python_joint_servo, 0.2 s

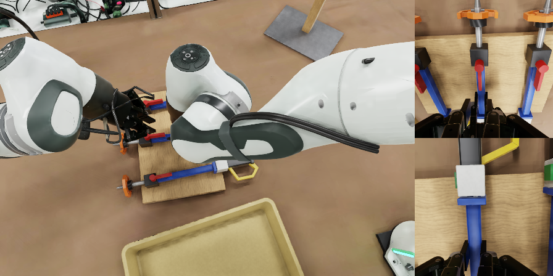R joints 52 40 -4 -97 12 143 136, 456 4 47, 1 11 -99, -100 9 0, 18. L joints -16 23 -25 -120 -26 151 -100, 466 83 136, -3 -42 -91, 100 -10 1, 26. Camera 156 3 778, 35 -8 -93, -24 -97 0
right.servo_j([0.915, 0.706, -0.078, -1.689, 0.201, 2.487, 2.372])
right.gripper.move(0.018)
left.servo_j([-0.278, 0.393, -0.444, -2.092, -0.447, 2.634, -1.753])
left.gripper.move(0.026)

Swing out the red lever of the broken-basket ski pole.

right.servo_j([0.912, 0.706, -0.076, -1.689, 0.202, 2.487, 2.371])
right.gripper.move(0.000)
left.servo_j([-0.281, 0.415, -0.443, -2.091, -0.446, 2.651, -1.746])
